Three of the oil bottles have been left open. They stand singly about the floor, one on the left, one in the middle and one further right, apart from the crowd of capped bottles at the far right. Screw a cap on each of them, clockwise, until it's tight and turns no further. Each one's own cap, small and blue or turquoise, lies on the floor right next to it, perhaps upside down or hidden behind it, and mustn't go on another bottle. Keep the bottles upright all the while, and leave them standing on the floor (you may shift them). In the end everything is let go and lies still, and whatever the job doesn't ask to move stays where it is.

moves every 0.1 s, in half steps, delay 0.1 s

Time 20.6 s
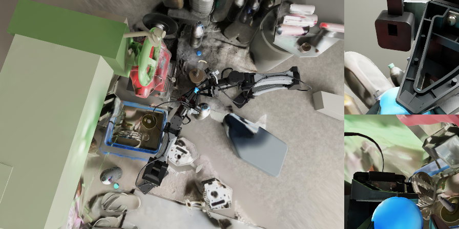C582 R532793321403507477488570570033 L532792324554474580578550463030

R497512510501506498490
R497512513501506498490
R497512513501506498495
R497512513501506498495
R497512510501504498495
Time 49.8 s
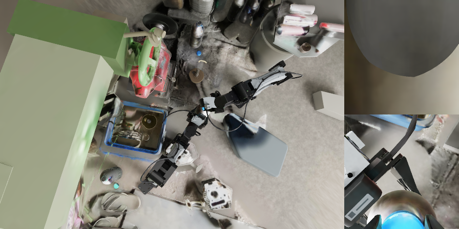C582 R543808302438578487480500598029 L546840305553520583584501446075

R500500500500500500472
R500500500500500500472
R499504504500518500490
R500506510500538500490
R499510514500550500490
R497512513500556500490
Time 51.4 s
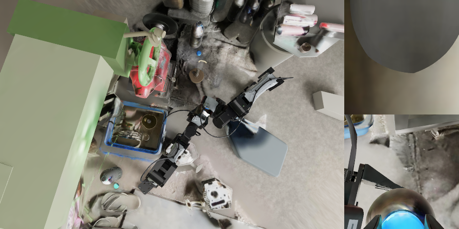C582 R544808303445579527542498591029 L546840305554520582583502445075

R488504503498546509490 L496500502498496496490
R485504506497538513490 L493500502497494495490
R485504506497530513490 L492502504497494495490
R487504507500528513490 L492500504497494495490
R487504507500526513490 L493502502497494495490
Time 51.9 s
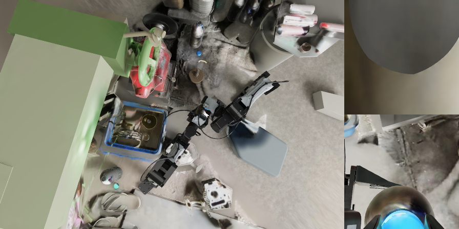C582 R545808303450580534552496585029 L547840305555520581582503443075

R485504506500526513490 L493502502497494495490
R485504509500524513490 L493500502497494495490
R487504507500524513490 L492500504497494495490
R485504509501524511490 L492502504497494495490
R485504509501524511490 L493502502497494495490
R487504507501524511490 L493502502497494495490
R487504507501524511490 L493502502497494495490
R485504509501524511490 L493500502497494495490
R484504508500524513490 L493502502497494495490
R485504506501524511490 L492500504497494495490
R485504509501524511490 L492502504497494495490
R485504509501524511490 L493500502497494495490
R487504507501524511490 L493502502497494495490
R487504507501524511490 L493500502497494495490
R484504508501524511490 L492502504497494495490
R484504508501524511490 L493500502497494495490
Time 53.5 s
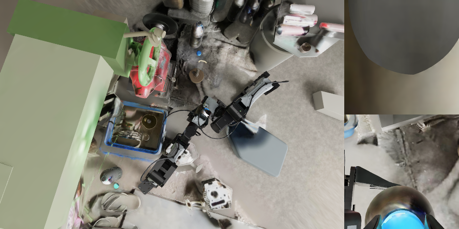C582 R545808303450580534553497585029 L547840305555520581582503443075

R485504506501522511490 L493502502497494495490
R487504507501522511490 L493502502497494495490
R485504509501522511490 L492502504497494495490
R485504509501522511490 L492500504497494495490
R487504507501522511540 L493502502497494495490
R487504507501522511540 L493500502497494495490
R487506507501520508533 L493500502497494495490
R489506504503512505505
R490506503505508504500
R492506504506506502500
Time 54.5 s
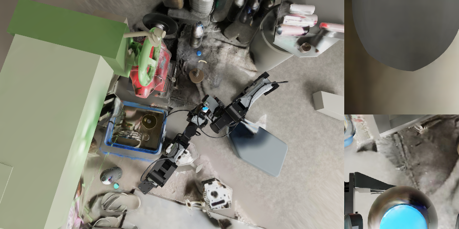C582 R544808303450578537560501580070 L546840305553520583584500446075

R492506501504506501500
R492506501504506501500
R489504494506478499500
R486500489506450499500
R497500495509432495500
R512496501511424493500
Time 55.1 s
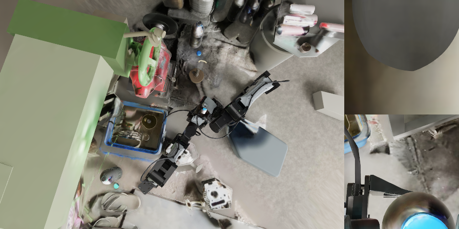C582 R541809301443577529550505586070 L546840306553520583584500446075

R515500504512428494500
R515508507513432493500
R512514501513452490500
R509514495510470490500
R506514489506482492500
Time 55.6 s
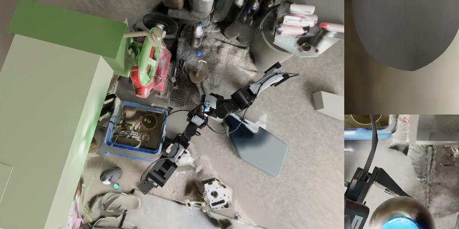C582 R542807304435576509516502599070 L546840306553520583584500446075

R503514492504490495500
R501510496501494496500
R502508497
R501506498
R501506498
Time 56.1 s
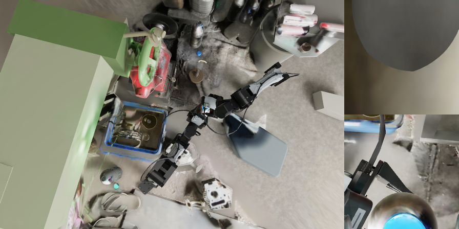C582 R543808303436577507511500599070 L546840305553520583584500446075

R501506498
R501504498
R501506498
R501504498
R501504498
R501504498
R501504498
R501504498
R501504498
R501504498
R500504500
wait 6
R500504500501502498460
R500504500501500498460
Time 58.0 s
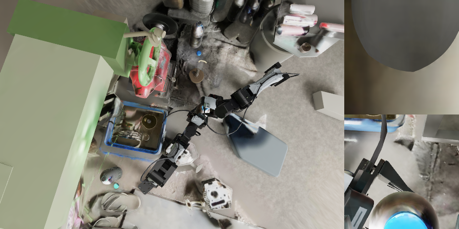C582 R543808303437577506510501599060 L546840305553520583584500446075

R500504500501500498460
R501504498501500498469
R501504498501500498472
R501504498501500498472
R500504497500500500472
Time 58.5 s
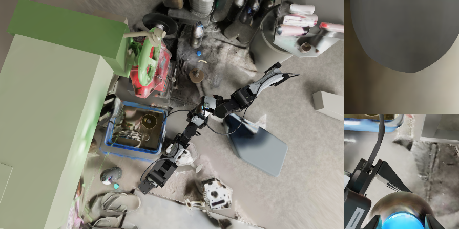C582 R543808303437577507511500599029 L546840305553520583584500446075

R503510502500520500490
R504516508500542500490
R503516512500556500490
R499518514499568502490
R496516515496574505490 L496502502
R496514515496576505490 L496500502
R493510509496570505490 L495502503
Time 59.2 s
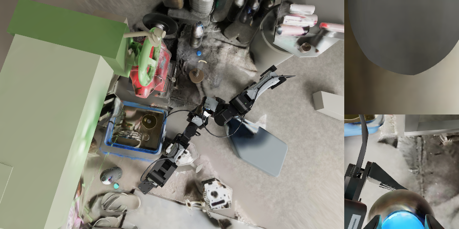C582 R544808303441578522533498594029 L546840305554520582583502444075

R491506505498566506490 L495502503
R489506504498550509490 L495502503
R488506506496538512490 L495502503497494498490
R488506509496530512490 L492502507497492498490
R488506509496528512490 L492502507497492498490
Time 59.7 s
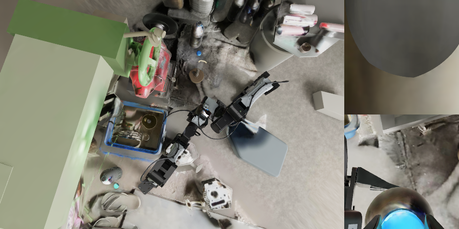C582 R544808303449579535551495586029 L546840305555520581582502443075

R488506506496526512490 L492502507497492498490
R487506507497526510490 L493502505497492498490
R487508507497526510490 L493500505497492498490
R487506507497526510490 L492500507497492498490
R487506507497526510490 L492502507497492498490
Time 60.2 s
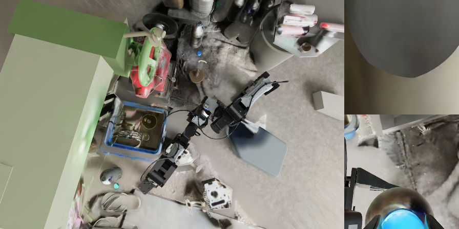C582 R544808303449579535552496585029 L546840305555520581582502443075

R487506507497524510490 L492500507497492498490
R487506507497524510490 L493500505497492498490
R488508509497524510490 L492500507497492498490
R489506507497524510536 L492500507497492498490
R488506509497524510536 L492500507497492498490
R488506506498520509528 L493500505497494498490
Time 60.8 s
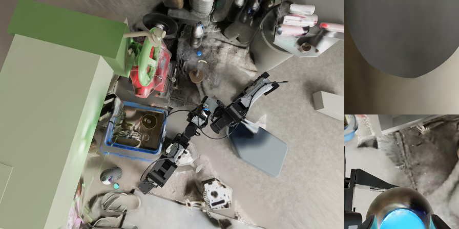C582 R544808303450579536556497583049 L546840305554520582583501444075

R491500505501512508500
R492498507502510507500
R494500508503508505500
R495500506505506504500
R495500506505506504500
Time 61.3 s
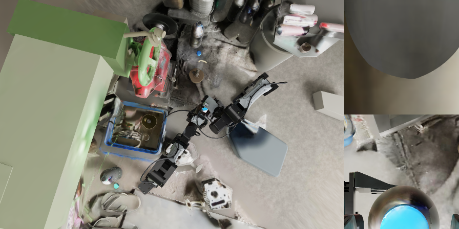C582 R544809303450578537560500580063 L545840305553520582584500446075

R495500506505504504500
R493500505505504504500
R495500506506504502500
R495476516502502504500
R494450523497498508500
R485432565491500511500
R479420601489502514500
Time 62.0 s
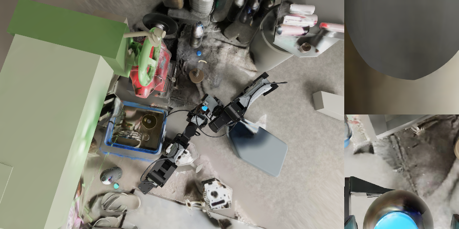C582 R543807306451579538561500579063 L545840305553520582584500446075

R485432636493506509500
R491448645498504506500
R493470645502500501500
R498492646507498495500
R500500642508496493500
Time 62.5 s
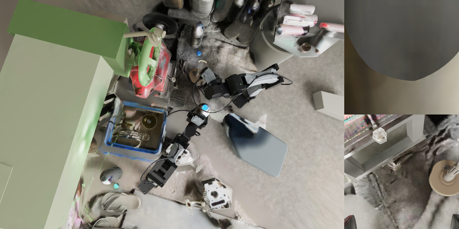C582 R539798337451577540570507571063 L545840305553520582584500446075

R501498641509496495500
R503496639510494497500
R506494639510494500500
R508498639512492501500 L500498503501500498524
R510500637512490501500 L500498503501500498524
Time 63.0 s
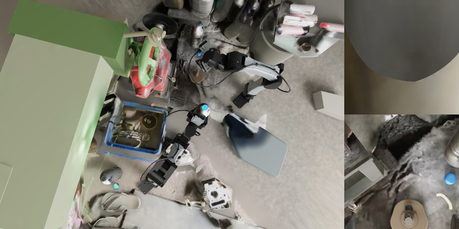C582 R539799371455575548576505565063 L545840305553521582584500446076

R514502635512490501500 L502498501500500500520
R512506634513490503500 L505488504
R508516626513488500500 L505484504505500497500
R504526615510488497500 L506482505507500495500
R501526590507488498500 L491474483505500497500
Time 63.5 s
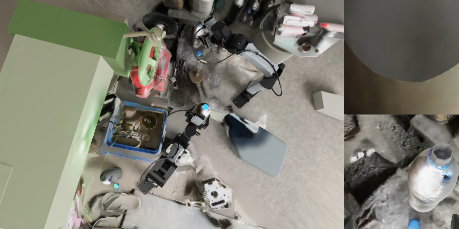C582 R544798403453567557579502562063 L545843305552524582585501447097

R496522570506488499500 L477468462502500497500
R495518549503488500500 L460436431
R494518541500492500500 L454398416511502493500
R490514523500492500500 L446386404513502490500
R489506511499494502500 L439396399513502490500
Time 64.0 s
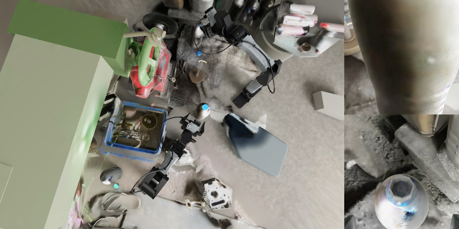C582 R546802417452566558577500564063 L536839292550530581585502447097

R489500501 L441424403510502490500
R490500503 L448442411511502489500
R492500504 L460458431511502489500
R492500504 L468466444510502490500
R492500504 L478472460510502490500
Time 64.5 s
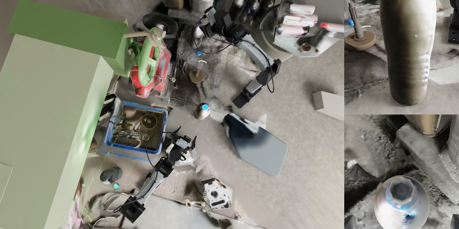C582 R545802417451566557576500565063 L522829272551526582585502447097

R492500504 L485472468510502490500
R493498505 L495476483507502491500
R495496503 L502480494505502494500
R498492503 L507484498505502494500
R499490502 L508484499505502494500
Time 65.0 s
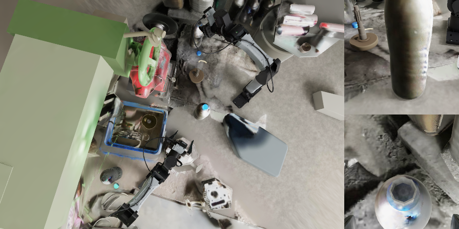C582 R545803418451567556576501565063 L519827267551523583585502447097

R499490502 L508482499505502494500
R499490502 L507480501505502494500
R499490502 L507480501505502494500
R499490502 L507480501505502494500
R499490502 L507480501505502494500
R499492502 L507478501505502494500
R499492502 L507478501505504494500
R499492502 L507480501505504494500
R499492502 L507480501505504494500
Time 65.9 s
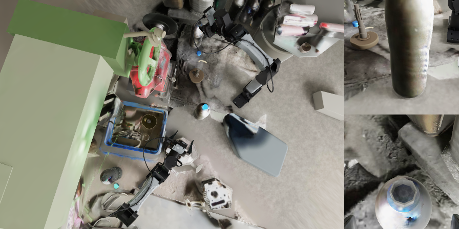C582 R545803418451566556576501565063 L519827267551524583585502447097

R499492502 L508480499505502494500
R499492502 L507480501505502494500
R499492502 L507480501505502494500
R499492502 L507480501505502494500
R500494500 L507480501505502494500
L507480501505502494500
L507480501505502494500
L507480501505502494500
L504484501504502495500
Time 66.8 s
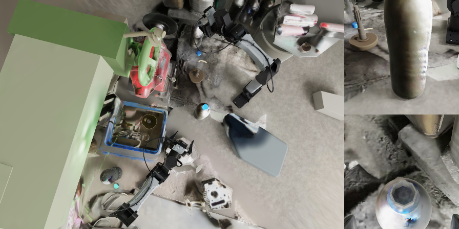C582 R544802418450566556576501566063 L519827267551523583585502447097

L504488501
L504490501
L504490501
R490512513 L504490501
R482528524503500500500 L503490500
R477542530 L504490501
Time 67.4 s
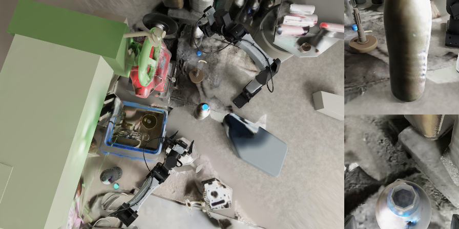C582 R543802419450564558576501565063 L519826267551522583585501447097

R479556527497500495500 L503490500
R487560520493500492500 L503490500
R492558517493500492500 L503490500
R494552511494500495500 L503490500
R497550508494500495500 L504490501
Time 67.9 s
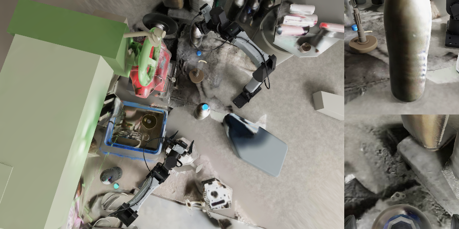C582 R539805425449562559576500566063 L519826267552522583585501447097

R499546502492500494500 L503490500
R501542498491500493500 L502492501
R501540498492500494500 L502492501
R502536497492500494500 L502492501
R502534497492500494500 L502492501
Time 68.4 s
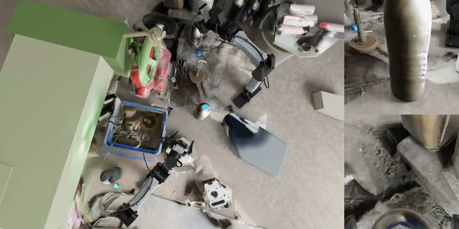C582 R538807426449562559576500566063 L519826267552522583585501447097

R502534497492500494500 L502492501
R502532497492500494500 L502492501
R505530497494500495500 L502492501
R505528497494500495500 L502492501
R504530495494500495500 L502492501
R504530495494500495500 L503492500
R504530495494500495500 L503492500
R504530495494500495500 L502492501
R504530495494500495500 L502492501
R504530495494500495500 L502492501
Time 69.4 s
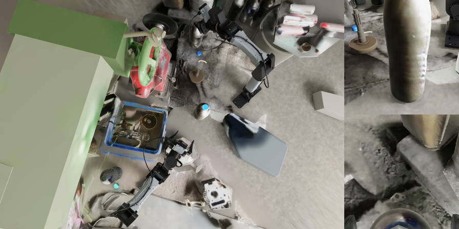C582 R538808426449563558576501566063 L519826267552521583585501447098

R504526495494500495500 L502492501
R502518497 L502492501
R501512498 L502496501
R501512498
R501512498
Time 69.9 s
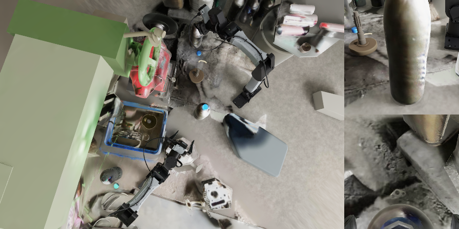C582 R539810426449564558575501566063 L519825267552520583585501447098

R501512498
R501512498
R501512498
R501510498
R501508498
R501504498
R501504498
R501504498
R501504498
R501504498498500499460
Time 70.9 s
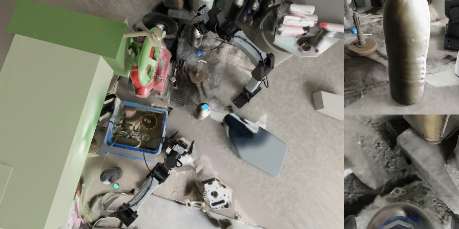C582 R539811426450565557575501566063 L520825267552520583585501447098

R501504498498500499460
R501502498500500500460
R502502501501502498475
R503504500501502498476
R503502500501502498476
